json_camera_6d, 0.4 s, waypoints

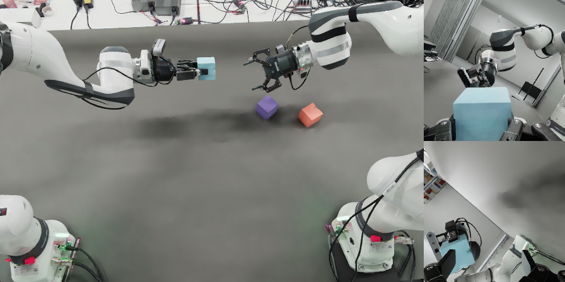R 128 -228 1045, -92 33 19, 37 90 24, 85. L -23 -247 993, 100 -5 2, 5 55 -84, 55. Camera 1033, 0 -45 -89
{"right": {"position": [0.128, -0.228, 1.045], "rotation": [0.090, -0.297, 0.951, 0.369, 0.896, 0.245], "gripper": 0.085}, "left": {"position": [-0.023, -0.247, 0.993], "rotation": [-0.033, -0.836, -0.548, 0.048, 0.547, -0.836], "gripper": 0.055}}

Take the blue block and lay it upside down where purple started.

{"right": {"position": [0.042, -0.252, 0.996], "rotation": [-0.054, -0.545, 0.836, 0.035, 0.836, 0.547], "gripper": 0.085}, "left": {"position": [-0.023, -0.248, 0.993], "rotation": [-0.033, -0.835, -0.549, 0.048, 0.547, -0.836], "gripper": 0.014}}
